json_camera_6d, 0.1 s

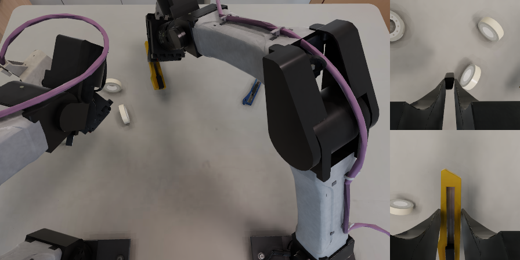R -103 -189 628, -51 -20 84, 86 -16 48, 25. L -220 -40 536, -38 -19 90, 63 -77 11, 10. Camera 580, 1 -39 -92
{"right": {"position": [-0.103, -0.189, 0.628], "rotation": [-0.043, -0.967, -0.252, 0.862, -0.163, 0.480], "gripper": 0.025}, "left": {"position": [-0.220, -0.040, 0.536], "rotation": [-0.679, -0.607, -0.414, 0.626, -0.773, 0.106], "gripper": 0.010}}

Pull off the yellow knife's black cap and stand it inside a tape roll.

{"right": {"position": [-0.096, -0.189, 0.637], "rotation": [-0.088, -0.948, -0.305, 0.924, -0.192, 0.331], "gripper": 0.000}, "left": {"position": [-0.255, -0.047, 0.515], "rotation": [-0.676, -0.594, -0.436, 0.588, -0.791, 0.167], "gripper": 0.000}}
